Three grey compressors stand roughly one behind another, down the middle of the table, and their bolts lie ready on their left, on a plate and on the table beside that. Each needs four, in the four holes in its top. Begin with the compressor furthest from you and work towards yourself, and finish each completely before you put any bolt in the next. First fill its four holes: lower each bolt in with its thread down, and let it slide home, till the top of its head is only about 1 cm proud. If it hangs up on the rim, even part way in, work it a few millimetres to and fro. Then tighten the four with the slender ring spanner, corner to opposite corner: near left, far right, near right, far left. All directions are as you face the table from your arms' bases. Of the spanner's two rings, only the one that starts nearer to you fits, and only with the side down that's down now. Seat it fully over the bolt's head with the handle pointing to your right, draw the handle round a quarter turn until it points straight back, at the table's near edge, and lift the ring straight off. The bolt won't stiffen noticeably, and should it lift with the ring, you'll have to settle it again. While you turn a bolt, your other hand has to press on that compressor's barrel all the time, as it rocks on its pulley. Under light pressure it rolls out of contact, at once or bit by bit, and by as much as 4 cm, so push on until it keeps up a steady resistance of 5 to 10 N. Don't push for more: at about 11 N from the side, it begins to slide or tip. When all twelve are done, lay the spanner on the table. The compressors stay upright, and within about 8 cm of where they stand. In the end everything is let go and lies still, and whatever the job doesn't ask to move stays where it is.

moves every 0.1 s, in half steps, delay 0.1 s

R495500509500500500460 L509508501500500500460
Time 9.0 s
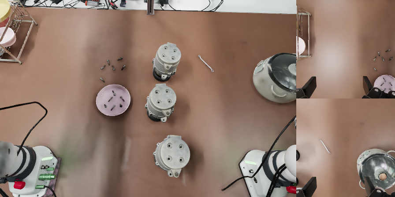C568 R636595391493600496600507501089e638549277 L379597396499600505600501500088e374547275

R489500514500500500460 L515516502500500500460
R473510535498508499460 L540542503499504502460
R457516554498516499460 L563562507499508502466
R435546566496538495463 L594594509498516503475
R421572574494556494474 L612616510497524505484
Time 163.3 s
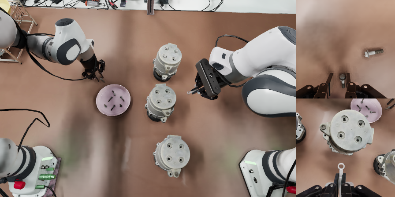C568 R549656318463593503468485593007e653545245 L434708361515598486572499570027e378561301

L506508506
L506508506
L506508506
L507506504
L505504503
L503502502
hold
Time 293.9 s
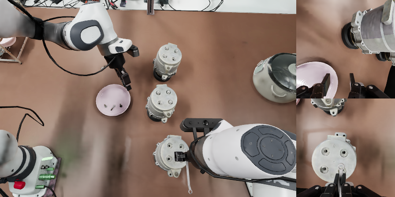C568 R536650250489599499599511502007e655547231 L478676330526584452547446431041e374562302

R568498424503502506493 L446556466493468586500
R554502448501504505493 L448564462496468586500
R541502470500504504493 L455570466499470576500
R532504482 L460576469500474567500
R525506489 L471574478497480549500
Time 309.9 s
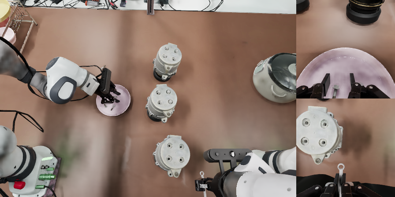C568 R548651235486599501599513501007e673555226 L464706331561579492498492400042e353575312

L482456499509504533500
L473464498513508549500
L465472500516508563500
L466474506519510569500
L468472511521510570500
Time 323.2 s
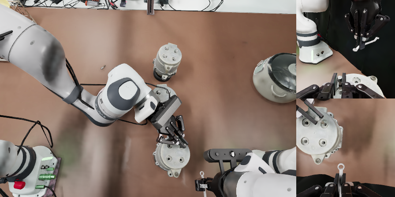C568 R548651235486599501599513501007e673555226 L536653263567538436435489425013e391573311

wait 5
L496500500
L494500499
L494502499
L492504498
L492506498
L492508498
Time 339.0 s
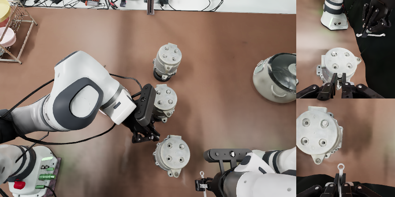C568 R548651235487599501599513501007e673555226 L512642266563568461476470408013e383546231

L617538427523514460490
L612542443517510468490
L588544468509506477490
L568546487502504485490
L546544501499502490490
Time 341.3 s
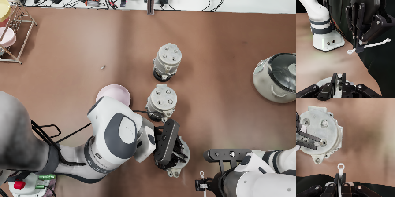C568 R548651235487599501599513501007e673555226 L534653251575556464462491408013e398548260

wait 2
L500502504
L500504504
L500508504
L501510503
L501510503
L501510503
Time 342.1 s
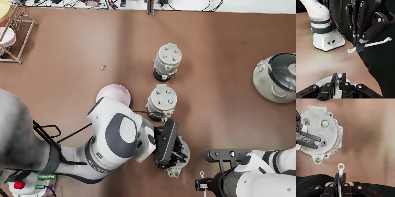C568 R548651235487599501599513501007e673555226 L534654252575556465463492408013e399548261

L500512500
L500512500
L500512500
L500512500
L500514500
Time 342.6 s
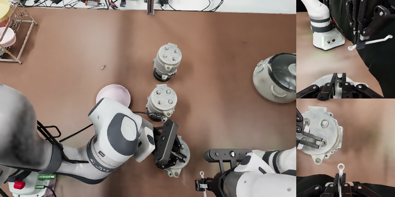C568 R548651235487599501599513501007e673555226 L534656252575556464463491408013e400549263

L497516501
L497516501
L497516501
L497514501
L499512502
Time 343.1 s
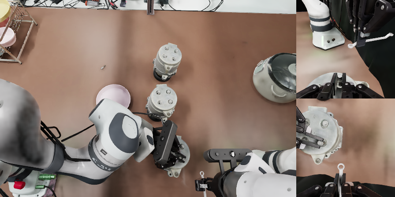C568 R548651235487599501599513501007e673555226 L534658252575555464463491408013e400549265

L499508502
L499506502
L499504502
L499504502
L499504502
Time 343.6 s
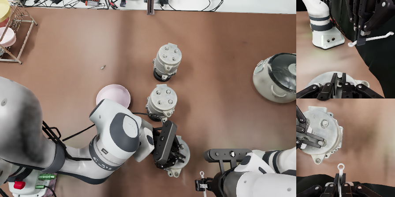C568 R548651235487599501599513501007e673555226 L534659252575555464463491408013e401550266

hold
hold
hold
hold
hold
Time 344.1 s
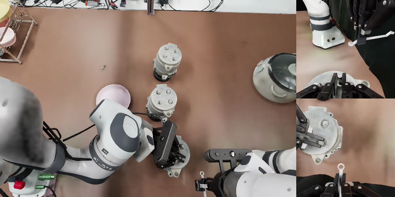C568 R548651235487599501599513501007e673555226 L534659252575555464463491408013e401550266

hold
hold
L500500500500500500528
L500500500500500500528
L500498500500500500528
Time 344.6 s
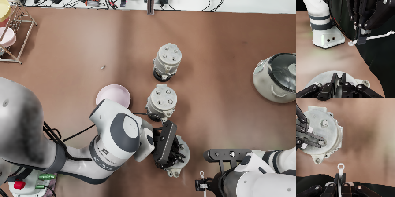C568 R548651235487599501599513501007e673555226 L534659252575556464463491408018e401550266

L500498500500500500519
L498498499500500500510
L498498499
L498498499
L498498499
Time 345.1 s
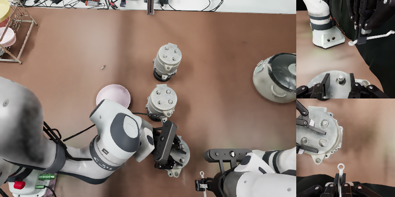C568 R548651235487599501599513501007e673555226 L534659252575556464463491408041e401549265

L498498499
L498498499
L498498499
L498498499
L498498499
L495490501
L491482504
L475462511498500503500
L459444518495500509500
L425426541491498523500
L395418561489496535500
L376430592488494548500
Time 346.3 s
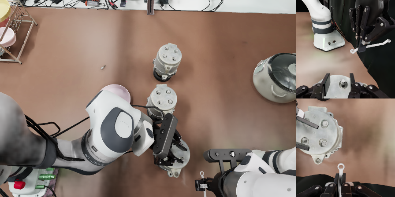C568 R548651235487599501599513501007e673555226 L532650255574556462462487408041e395547256

L368446615487490557500
L375472630487488566500
L387494637484486570500
L399516636481484572500
L410526633481482572500
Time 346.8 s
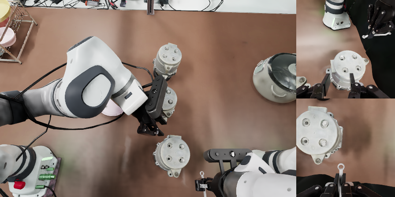C568 R548651235487599501599513501007e673555226 L513639278554575463475472407041e387545239

L414542623481482572500
L413552616481482572500
L408566601482480570500
L403576589484478570500
L396584574489478570500
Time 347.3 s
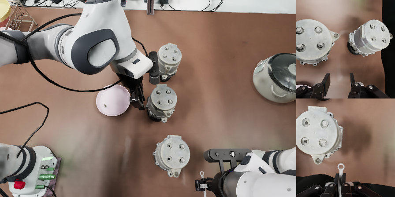C568 R548651235487599501599513501007e673555226 L495647301522591465503463407041e390545255

L391588563492476572500
L384594555496476570500
L381598548502476568500
L379606540505478566500
L377610535508480565500
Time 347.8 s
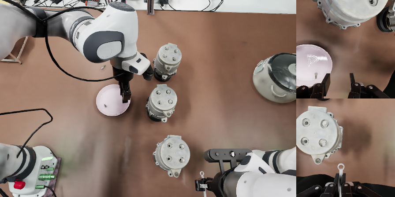C568 R548651235487599501599513501007e673555226 L475663313490594466531471409041e391549274

L381620529510482562500
L380628527511482560500
L394626519510486550500
L407618512508490542500
L432596509507494532500
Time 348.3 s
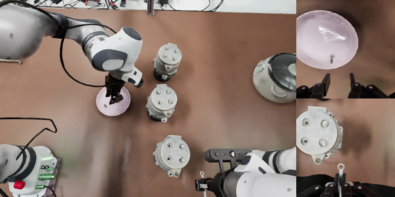C568 R548651235487599501599513501007e673555226 L455684318463588471548491413041e395555287

L454576508506496522500
L473556507505498515500
L482540508504500509500
L486530508502502508500
L486522508501502505500
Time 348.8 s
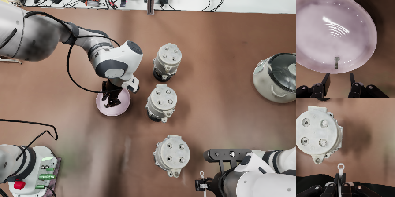C568 R548651235487599501599513501007e673555226 L449695318456585471552498415041e398560294

L488520509501502505500
L488518509501504505500
L488516509501504505500
L489516507501504505500
L489516507
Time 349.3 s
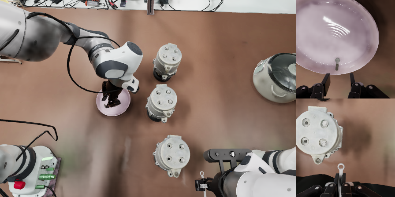C568 R548651235487599501599513501007e673555226 L449696318455585471552498414041e398561294

L489516507
L489516507
L489516507
L490514506
L495510504
L498504503
hold
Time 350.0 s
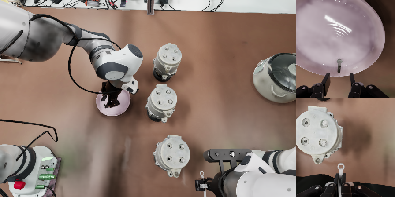C568 R548651235487599501599513501007e673555226 L447698319453584472551500414041e399562296

L502496501
L502494501
L502494501
L502494501
L499494502
L499494502
L497494501
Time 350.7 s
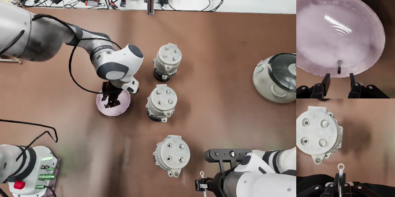C568 R548651235487599501599513501007e673555226 L448698319453584472551500414041e399562296

L497494501
L498496499
L498496499
L497496498
L497496498
L496496500
L496496500
L496496500
L497500501499500502486
L498506503499500502486
L500522504499500502489
L501536505
L502540504
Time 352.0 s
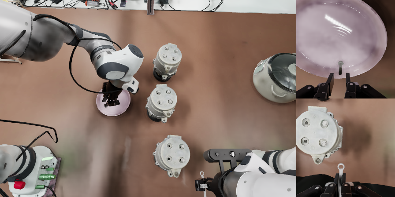C568 R548651235487599501599513501007e673555226 L447699320453584473551500414027e399563297

L506538501
L506528501
L508520502
L508510502
L508506502
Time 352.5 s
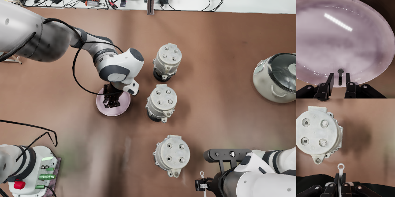C568 R548651235487599501599513501007e673555226 L447705320452583472551500414027e401566300

L505502503
L503502502
L503502502
L503502502
L503502502
L503502502
L503502502
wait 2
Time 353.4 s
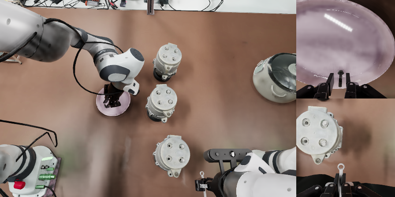C568 R548651235487599501599513501007e673555226 L448705320452583472551500414027e401567300

L501502498501500498473
L501500498500500500473
L498500499500500500476
L497500498500500500485
L497500498500500500495
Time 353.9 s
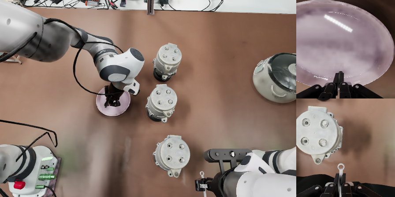C568 R548651235487599501599513501007e673555226 L448705320453584472551500414003e401567300

hold
hold
hold
hold
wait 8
L499492502499502502540
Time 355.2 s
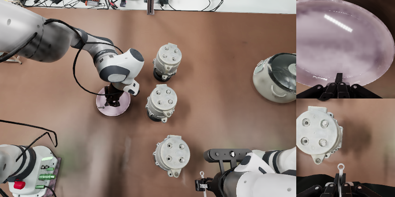C568 R548651235487599501599513501007e673555226 L448706320453584472551500414000e401567300

L497486501501504503540
L496478500498514508538
L492472498497522512529
L490468494494530518521
L488464493492536521512
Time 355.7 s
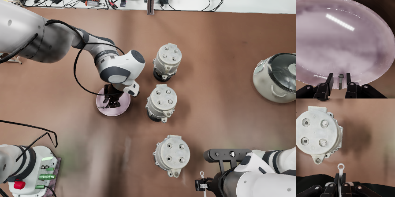C568 R548651235487599501599513501007e673555226 L447705320449582475547501412033e402567300

L490466494490536522500
L489472496488532521500
L490478497487528518500
L489484498488524516500
L492490498487518513500
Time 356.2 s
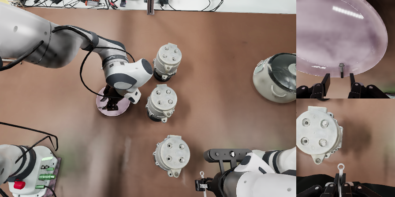C568 R548651235487599501599513501007e673555226 L444701318437576484529504404042e406567298

L494492499488514512500
L497492498489512510500
L499492502490510508500
L502492501491508507500
L502492501491506507500
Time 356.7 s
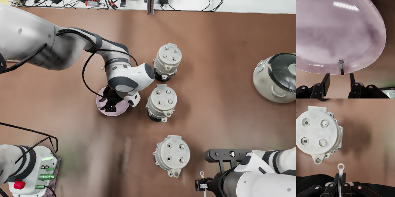C568 R548651235487599501599513501007e673555226 L442700318433573486522502403042e407568298

L503492502492504505500
L503494502492504505500
L503494502492504505500
L503494502492504505500
L504494500494504506500
L504494500494504506500
L504494500494504506500
L504494500492504505500
L503494502492502505500
L505496503494502503500
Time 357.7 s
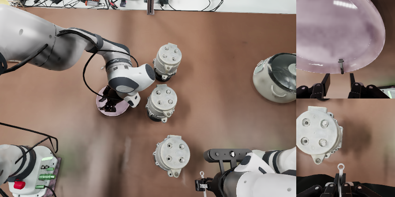C568 R548651235487599501599513501007e673555226 L442700318432572487521502402042e407568298

L503496502495502504500
L504496500
L503496499
L504496500
L503496502
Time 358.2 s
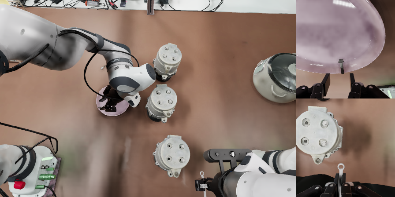C568 R548651235487599501599513501007e673555226 L442700318431571486521502402042e408569298

L503496502
L503496502
L502496501
hold
hold
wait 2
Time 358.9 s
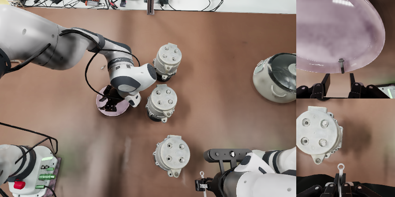C568 R548651235487599501599513501007e673555226 L443700318430570486521501402041e408569299

hold
hold
hold
hold
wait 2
L503506499499494497481
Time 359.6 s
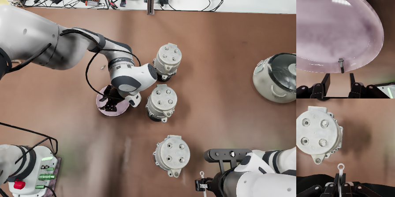C568 R548651235487599501599513501007e673555226 L443699318430570486520500402041e408570299

L507512500499490497481
L507526500499476497485
L508542498500462500494
L504546493500464500500
L502546492498472499500
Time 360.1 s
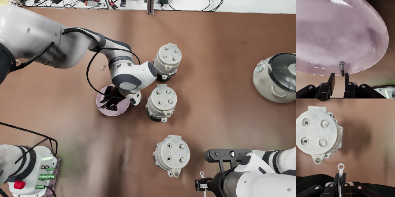C568 R548651235487599501599513501007e673555226 L443702319431570481526500404023e409571301

L502536489499480497500
L507524488500486496500
L509514489502488497500
L510510492503490495500
L509508493503490495500
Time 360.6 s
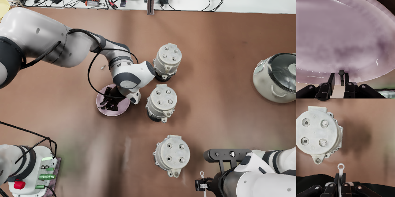C568 R548651235487599501599513501007e673555226 L442706318431569476532499405023e409575304

L509508493503490495500
L509508493503490495500
L509508493503490495500
L506506494502492497500
L500504496501494498500
L498502496
L498500496
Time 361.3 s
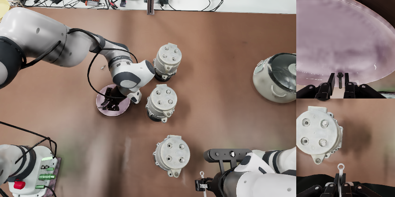C568 R548651235486599501599513501007e673555226 L444707318433570475536500407023e409575304

hold
hold
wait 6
L498498499500500500477
L498498499500500500477
L500498500500500500480
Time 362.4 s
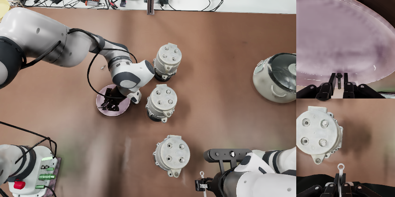C568 R548651235486599501599513501007e673555226 L444708317434570474536500407016e409575304

L499498502500500500487
L499498502500500500487
L499498502500500500487
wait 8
L502488501
L505480503
L509468508503502490490
L514460511507502483490
L517458515509502473490
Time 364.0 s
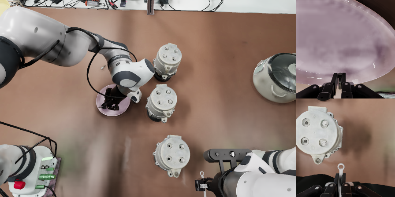C568 R548651235486599501599513501007e673555226 L445706318435572474537500407012e408574303

L513460513511504465490
L509466512513506461490
L503472511514506460490
L503478511514506460490
L504484509516506461490
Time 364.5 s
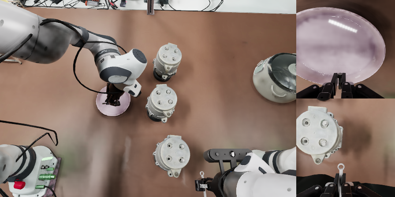C568 R548651235486599501599513501007e673555226 L450701322454587481538500408012e400563296

L504492509515506462490
L504500505515508467490
L502506501512508472490
L501512498510506476490
L500512496506506482490
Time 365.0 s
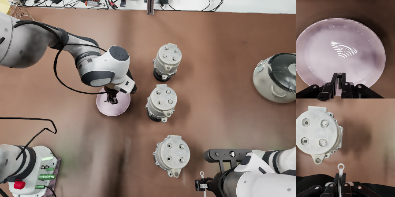C568 R548651235486599501599513501007e673555226 L452702326475596490538500407012e394556289

L500514493503506490490
L500512493500506496490
L501512494501506498490
L502514497501506498490
L503516499501506498490
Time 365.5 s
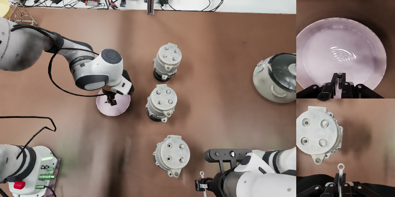C568 R548651235486599501599513501007e673555226 L452704325480598492538500407012e392555288

L503520499500506500490
L503522499500506500490
L503524499500506500490
L505524499500506500490
L505524499500506500490
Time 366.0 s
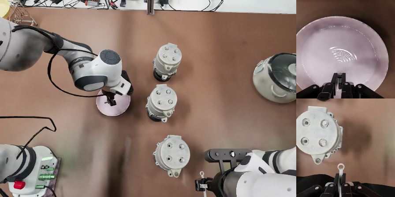C568 R548651235487599501599513501007e673555226 L451705325481598492538499407012e392555288

L508522498502506501490
L508518498502506501490
L509516496
L509514496
L509512496
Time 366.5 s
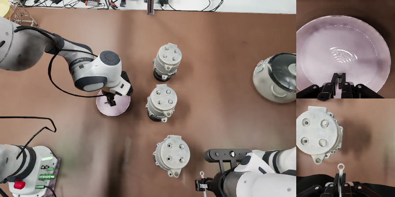C568 R548651235487599501599513501007e673555226 L451707325481598492537499407012e392556289

L508512498501504503515
L508512498501504503515
L508512498501504503515
L508512498501504503507
L508512498
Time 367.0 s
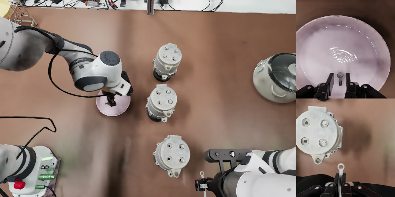C568 R548651235486599501599513501007e673555226 L451707325481598492536499407027e393556289

L508512498
L509508501
L505504503
L504500505
L501500505
